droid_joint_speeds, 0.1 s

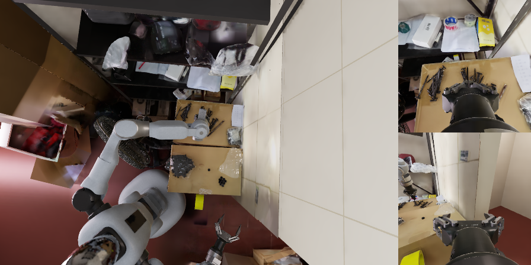R joints -105 58 70 133 41 -33 -23, 420 -342 179, 92 27 -29, 28 -96 0, 102. L joints 157 64 -105 -64 -159 5 -73, 698 217 53, 36 28 -89, 62 -78 0, 3. Camera 497 26 1415, 8 9 -99, 75 -66 0

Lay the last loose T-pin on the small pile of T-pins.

[0.00, 0.00, 0.00, 0.00, 0.00, 0.00, 0.00, 0.00, 0.03, 0.02, 0.00, 0.05, -0.01, -0.01, 0.01, 1.00]
